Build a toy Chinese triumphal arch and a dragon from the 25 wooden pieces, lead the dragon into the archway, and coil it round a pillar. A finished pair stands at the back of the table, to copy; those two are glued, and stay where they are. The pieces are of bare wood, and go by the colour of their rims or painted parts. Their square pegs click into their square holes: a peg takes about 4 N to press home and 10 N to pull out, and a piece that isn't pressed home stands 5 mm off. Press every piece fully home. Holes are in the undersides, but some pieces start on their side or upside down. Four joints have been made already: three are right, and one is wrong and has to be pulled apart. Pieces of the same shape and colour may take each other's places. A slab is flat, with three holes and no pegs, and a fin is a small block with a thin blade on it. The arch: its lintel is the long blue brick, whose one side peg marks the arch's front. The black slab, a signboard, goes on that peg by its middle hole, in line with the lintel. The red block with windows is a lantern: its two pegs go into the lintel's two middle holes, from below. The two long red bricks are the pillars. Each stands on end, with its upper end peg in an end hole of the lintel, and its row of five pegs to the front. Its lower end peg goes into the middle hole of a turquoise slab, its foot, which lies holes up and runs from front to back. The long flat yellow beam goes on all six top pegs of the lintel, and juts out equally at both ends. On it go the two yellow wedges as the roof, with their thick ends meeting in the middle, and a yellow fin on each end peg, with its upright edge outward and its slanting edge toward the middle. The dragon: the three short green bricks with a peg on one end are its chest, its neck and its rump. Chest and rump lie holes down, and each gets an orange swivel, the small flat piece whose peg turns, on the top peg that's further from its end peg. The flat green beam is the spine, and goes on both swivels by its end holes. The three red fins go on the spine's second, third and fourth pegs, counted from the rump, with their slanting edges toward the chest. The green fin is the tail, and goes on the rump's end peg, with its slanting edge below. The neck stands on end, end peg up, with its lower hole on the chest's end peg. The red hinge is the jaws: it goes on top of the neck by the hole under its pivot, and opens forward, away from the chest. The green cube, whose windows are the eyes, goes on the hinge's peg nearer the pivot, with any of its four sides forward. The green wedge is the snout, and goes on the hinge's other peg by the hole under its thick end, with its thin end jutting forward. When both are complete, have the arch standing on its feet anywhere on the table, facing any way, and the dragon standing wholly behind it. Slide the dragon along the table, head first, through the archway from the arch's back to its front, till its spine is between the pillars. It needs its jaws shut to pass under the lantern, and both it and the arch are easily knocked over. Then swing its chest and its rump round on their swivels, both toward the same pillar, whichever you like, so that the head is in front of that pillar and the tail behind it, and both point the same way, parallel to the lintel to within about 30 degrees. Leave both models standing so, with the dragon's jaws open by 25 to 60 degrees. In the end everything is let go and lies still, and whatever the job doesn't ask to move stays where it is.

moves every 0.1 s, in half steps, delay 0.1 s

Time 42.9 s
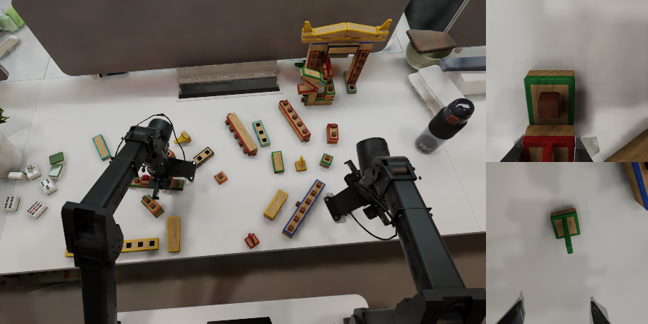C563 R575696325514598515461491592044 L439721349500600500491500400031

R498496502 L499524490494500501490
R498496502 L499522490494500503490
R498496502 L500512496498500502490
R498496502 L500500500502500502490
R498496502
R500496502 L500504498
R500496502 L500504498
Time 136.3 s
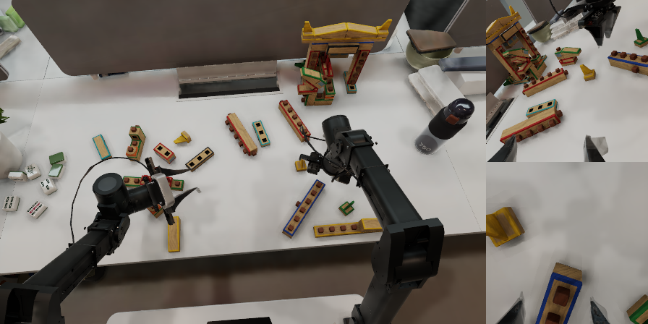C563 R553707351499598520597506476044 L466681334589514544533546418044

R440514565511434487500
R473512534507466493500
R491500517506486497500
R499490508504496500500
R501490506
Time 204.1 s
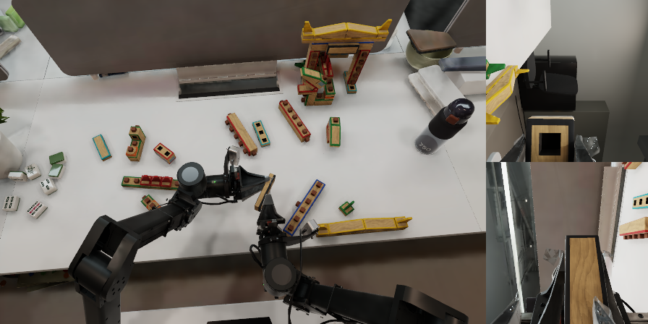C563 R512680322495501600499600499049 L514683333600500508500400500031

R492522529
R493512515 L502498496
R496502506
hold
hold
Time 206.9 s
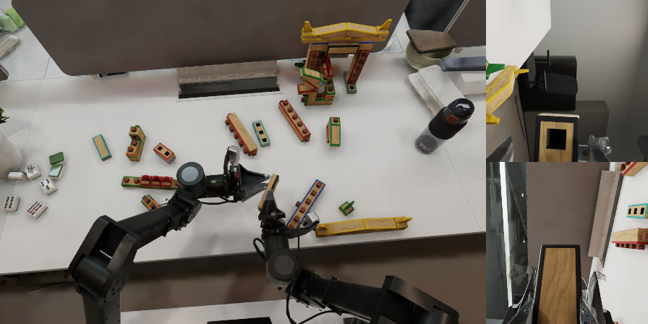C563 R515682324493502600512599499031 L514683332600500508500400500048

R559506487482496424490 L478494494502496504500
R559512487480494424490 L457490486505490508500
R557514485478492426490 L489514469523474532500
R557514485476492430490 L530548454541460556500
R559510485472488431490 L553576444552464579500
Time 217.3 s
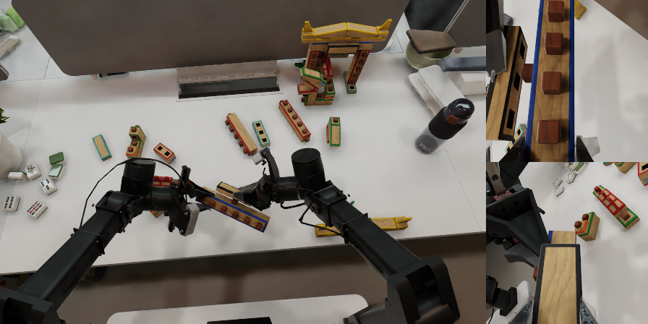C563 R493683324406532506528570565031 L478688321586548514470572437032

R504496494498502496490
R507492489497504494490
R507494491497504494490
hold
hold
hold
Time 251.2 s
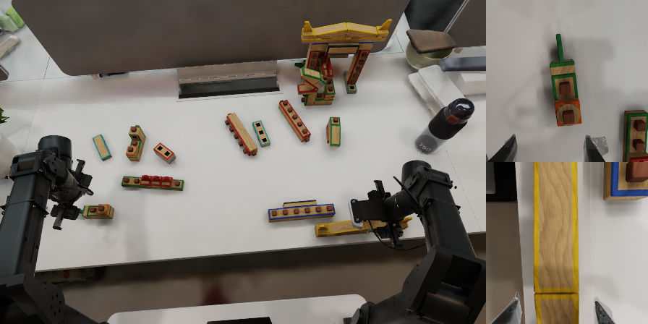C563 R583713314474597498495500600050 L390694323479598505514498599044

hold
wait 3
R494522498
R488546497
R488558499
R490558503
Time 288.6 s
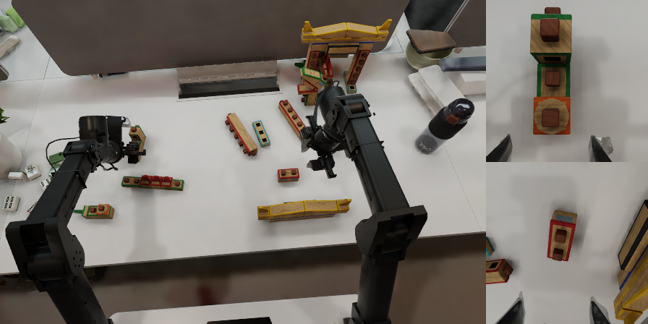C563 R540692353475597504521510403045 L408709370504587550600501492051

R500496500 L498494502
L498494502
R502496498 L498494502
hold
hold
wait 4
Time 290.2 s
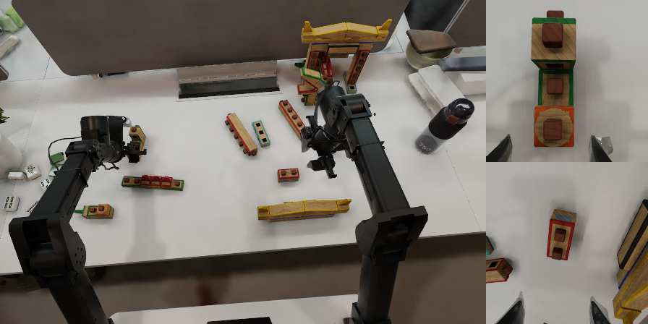C563 R540692352475597504521510403045 L408715373503587550600501492051

L504534522
L505514512
L503502506
L504502504
L504504502
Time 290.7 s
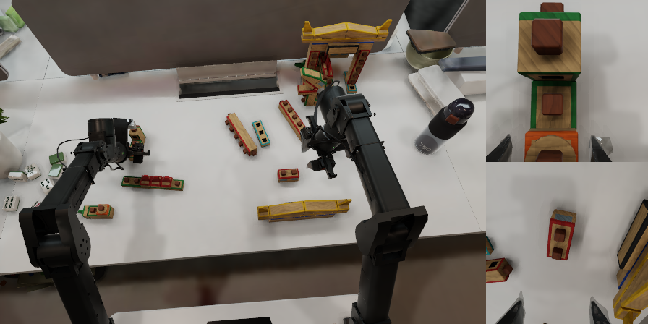C563 R540692352475597504521510403045 L408719375503587550600501492051

L504504502
L504504502
L504504502
L504504502
L502504502
L500504500
L500504500
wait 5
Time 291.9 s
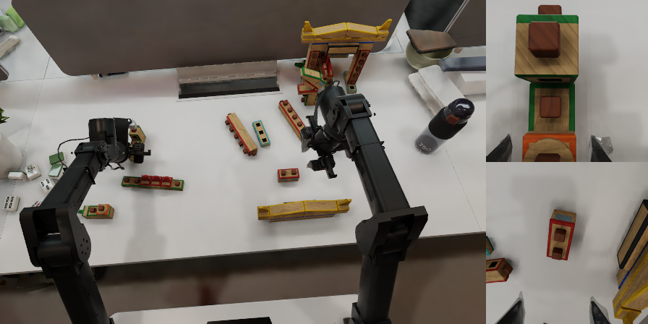C563 R540692352475597504521510403045 L408719376503586550600501492051

hold
hold
L500500500500500500469
L500500500500502500469
L500500500500500500482
L500500500500500500489
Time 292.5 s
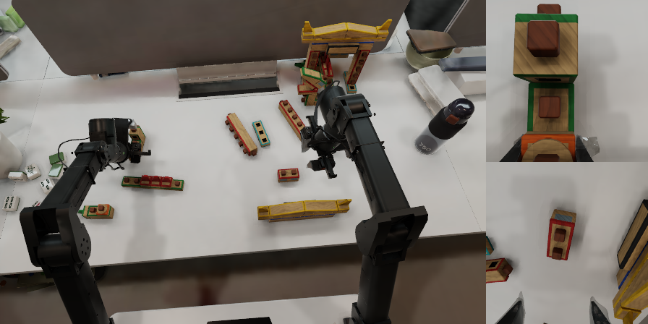C563 R540692352475597504521510403045 L408719376503586550600501492031

L500500500500500500489
L500500500500500500489
L502472496500504500490
L507444491500508502490
L521408466494530505490
L533380445491550509490
L554400412487578509490
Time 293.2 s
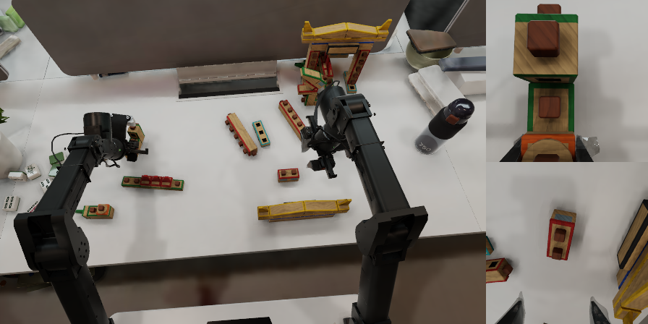C563 R540692352475597504521510403045 L410709373506588547598503482031

L566434389483598509490
L573472374484608505490
L573486372488612501490
L575504372497612492490
L577518372501612484490
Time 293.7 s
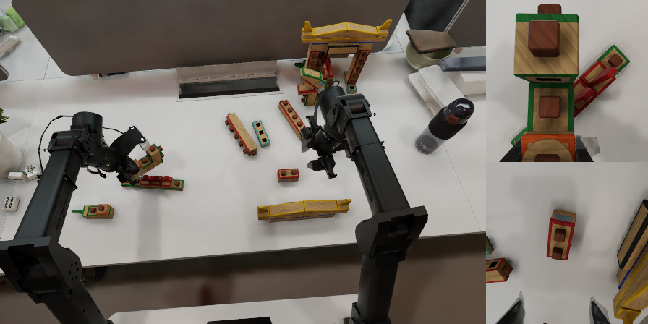C563 R540692352475597504521510403045 L424698348530592524560501420031

L568552389506596480490
L558580407508580479490
L539580443509552483490
L526564472509530487490
L519530494507514491490
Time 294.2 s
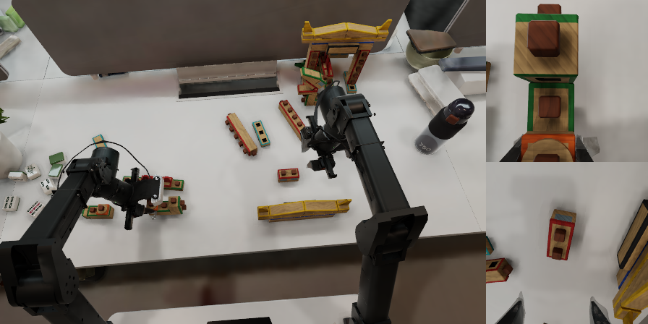C563 R540692352475597504521510403045 L435713326548588501504499400031

L514510497503508492490
L510496495501504492490
L511496493499502492490
L511496493497502494490
L509496491497500494490
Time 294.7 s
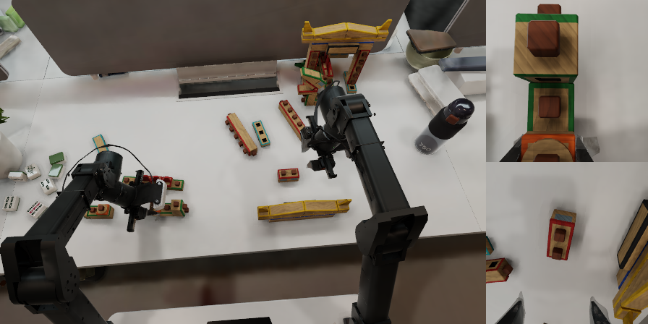C563 R540692352475597504521510403045 L436717326549587502499502400031

L509496491497500494490
L509496491497502494490
L509494491497502494490
L509494491497500494490
L509494493497500494490
L509494493497502494490
L509494493499502494490
L509496491497500494490
L509496491497500494490
L511500487497502492490
L513506485495502490490
L513504487495500492490
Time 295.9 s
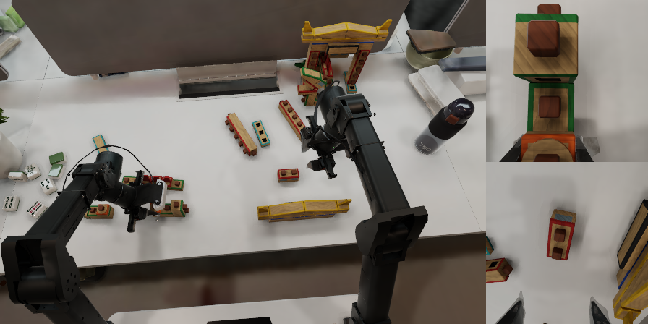C563 R540692352475597504521510403045 L436717326549587501499501400031

L513502491497500492490
L511500491497500494490
L511498491497502494490
L511496491497502494490
L509496491497502494490
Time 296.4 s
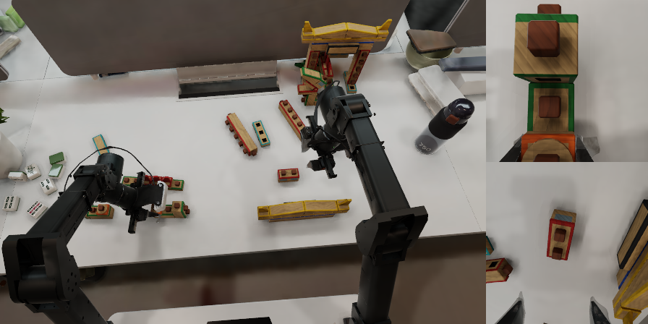C563 R540692352475597504521510403045 L436718326550587501499502400031

L509496491497500494490
L509496491497500494490
L509496491497500494490
L511496491497502494490
L511496491497502494490
L509496491497502494490
L509496491497500494490
L509496491497500494490
L509496491497500494490
L511498491497500492490
L511500489495500492490
L511502489495500492490
L509504491497500492490
L509504491497500494490
L507502491497500494490
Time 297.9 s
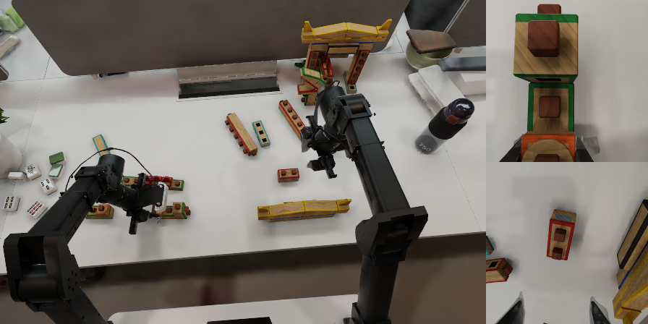C563 R540692352475597504521510403045 L437719325550586501499501400031

L507500491497500494490
L507500491496500496490
L507500491496502496490
L507500491496502496490
L507500491496502496490
L507500491494500496490
L507500491494500496490
L507500491496500496490
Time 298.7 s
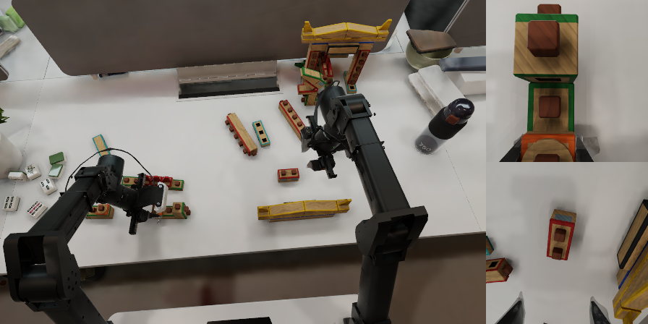C563 R540692352475597504521510403045 L437719325551586501500501400031

L507500491
L507500491
L507500491
L507500491
L507500493
L504500494
L504500494
L504500494
L504500494
L504500494
L506500495
L504500496
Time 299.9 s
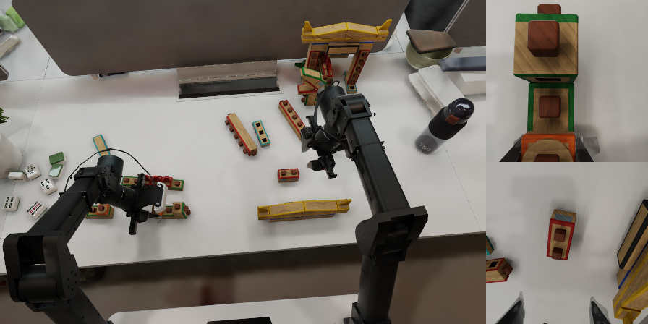C563 R540692352475597504521510403045 L437719325552585501500501400031

L504500496
L504500496
L502500496
L502500496
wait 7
L504492496498500498490
L509486493499500494490
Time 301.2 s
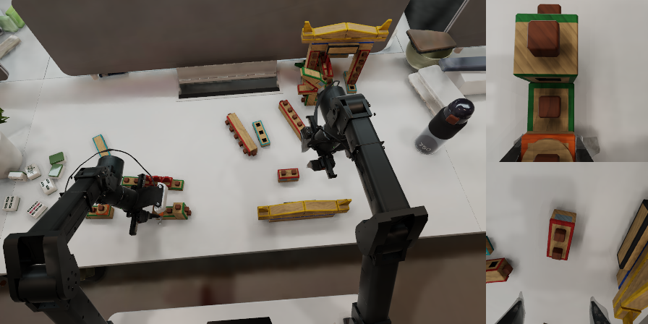C563 R540692352475597504521510403045 L437719325553585500500500400031

L504484498
L497482508
L493486515506500502490
L490492519508500505490
L491498517508498505490
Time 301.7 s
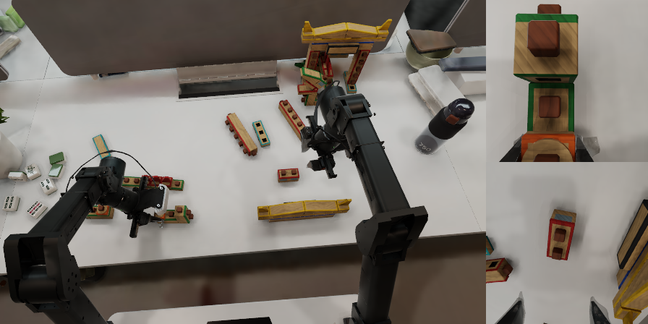C563 R540692352475597504521510403045 L439718322555584496499496400031

L491502515508498505490
L491502513506498504490
L491498515508500505490
L491498515506500504490
L491498515506498502490
L491498515506498502490
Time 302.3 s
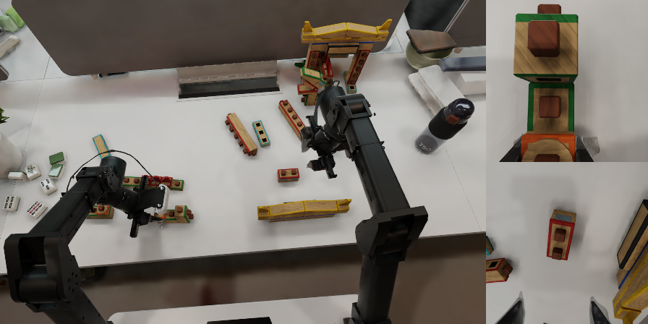C563 R540692352475597504521510403045 L439718322554584496498496400031

L491498515508498503490
L491498515506498502490
L491498515506498502490
L491496515508498503490
L491496515508498503490
L491496515508498503490
L491496515508498503490
L491496515506498502490
L491494515506498502490
L491494515508498503490
L491496517508498503490
L491496515508498503490
L482494527511498507490
L475492538515498509490
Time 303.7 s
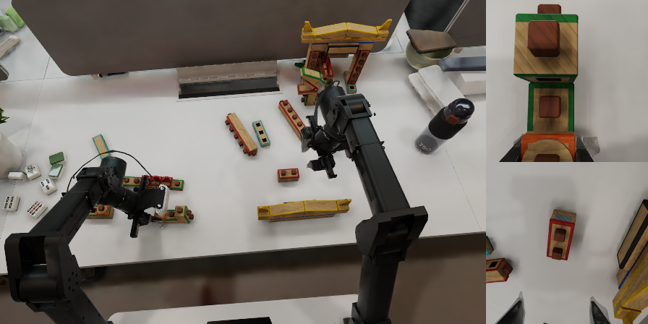C563 R540692352475597504521510403045 L439719322554584496498496400031

L475492534513498509490
L482496525509498507490
L487500517506498504490
L489498517508498505490
L489496517508498505490
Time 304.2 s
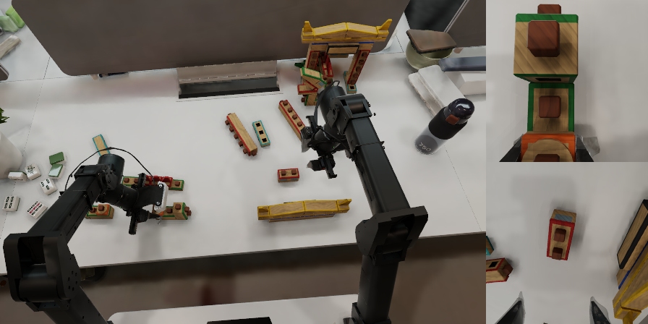C563 R540692352475597504521510403045 L437718325552585499499499400031

L489496517508498505490
L489496515508498503490
L489496515508498503490
L489496515508498503490
L491494517508498503490
L491494517508498503490
L493494513506498502490
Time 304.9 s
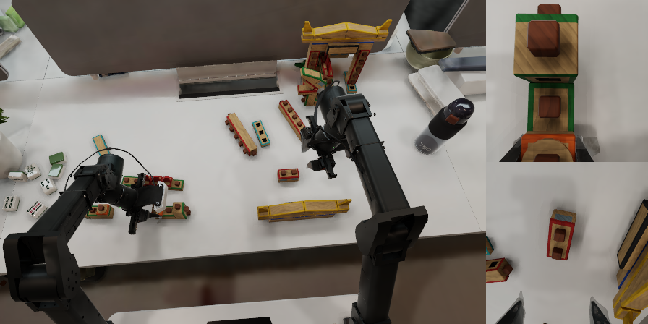C563 R540692352475597504521510403045 L437718325552586500500500400031

L493494511506498502490
L493494511506500502490
L493494511506500502490
L493494511
L493494511
L493494511
L493496511
L493494511
L493496507
L493498507
L495496508
L495496508
L495498508
L495498508
L495496508
L495496508
L495496508
L495498508
L495498508
L496498506
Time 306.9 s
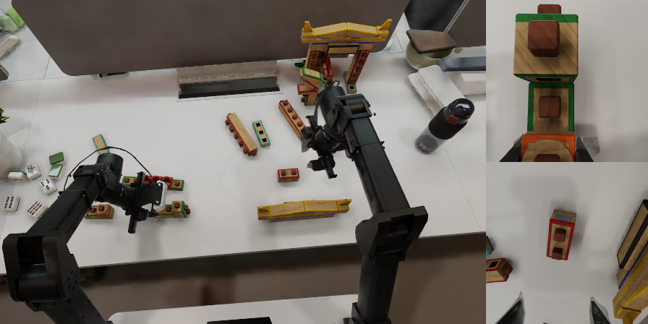C563 R540692352475597504521510403045 L436718326551586501500501400031

L496498506
L496498506
L496498506
L498498506
L498498506
L498498504
L498498504
L498498504
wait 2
L500498500
L502498498
hold
L502502496
L502502498
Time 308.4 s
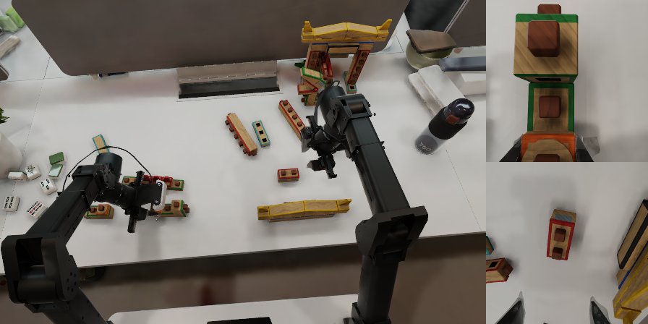C563 R540692352475597504521510403045 L436718326551586502500503400031

L500502498
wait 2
L502502496498500500490
L504504494496500502490
L504504494
L502504494
L502504496
L500504496
L500502496
L500504496
L502504496
L502502496
L500504496
L500504496
L502502496
L500502498
L500502498
L500502496
L500502498
L502506496496500498490
L502510494
L502512496
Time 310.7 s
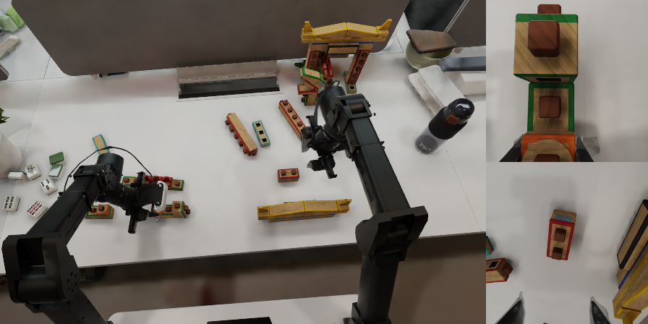C563 R540692352475597504521510403045 L436718326550586501499501400031

L502512496
L502512498
L500510498496498500490
L500508498
L500506498
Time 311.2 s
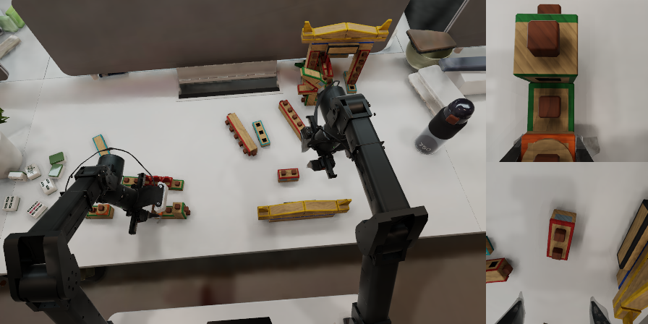C563 R540692352475597504521510403045 L436719325551586500499501400031

L500506498
L500506498
L500506498
L500506498
L500506498
L500506498
L500506498
L500506498
L500504498
L498504498
L498504498
L498504498
R500500500500500500505 L500506498500500500514
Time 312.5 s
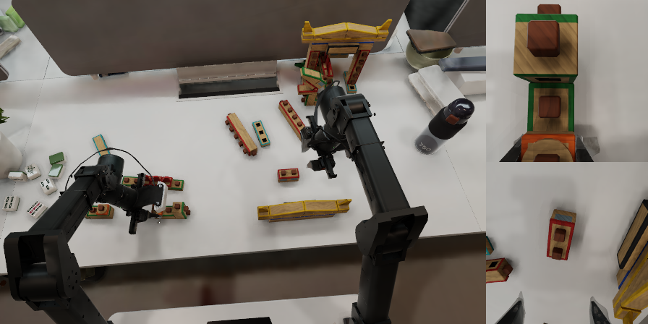C563 R540692352475597504521510403045 L436719325551586500500500400031

R500500500500500500505 L500506498500500502514
L500502500500500502510
L500494502
L500494502
L500494502
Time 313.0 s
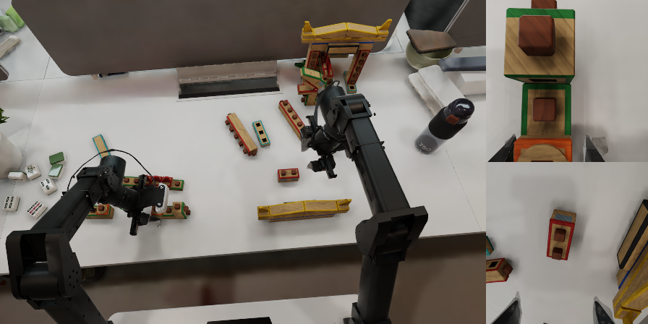C563 R540692352475597504521510403049 L437721325550586499500499400043

L500494502
R512506519510484495500 L494464501
R527510536523468490500 L486434501
R554520569540442477500 L466408477502468502500
R573528590551422468500 L450402454501436506500
R581532605554410456500 L439406443501410506500
R581534611553406448500 L435416442502400504500
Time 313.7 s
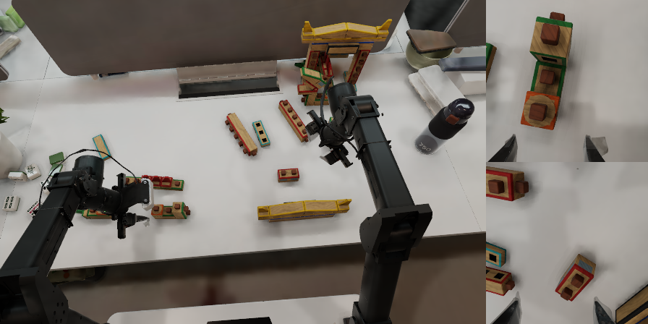C563 R552696366486596523563527427049 L428702318544588517532502405043

R583534613549406440500 L433420440506392499500
R583530613546408434500 L431418440511388493500
R566538598535428443500 L436426446513398489500
R547544582524448456500 L442434453513410485500
R524530550514472475500 L466466471507446489500
